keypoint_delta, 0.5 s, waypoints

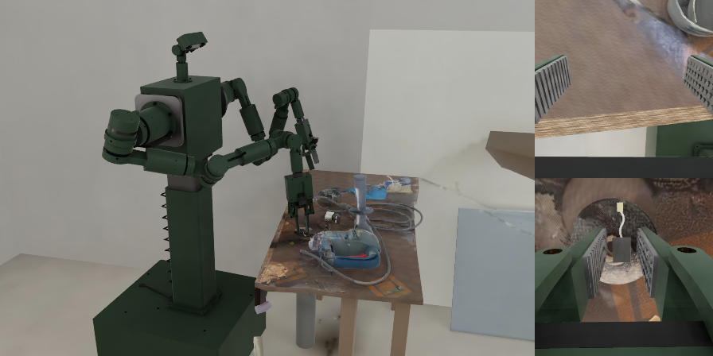R 133 834 1731, 11 99 2, -97 11 -21, 25. L 214 739 2173, 30 95 -11, -30 -2 -95, 85. Camera 857, 0 34 94, 100 0 0

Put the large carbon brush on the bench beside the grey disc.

R499461499505500502496501500
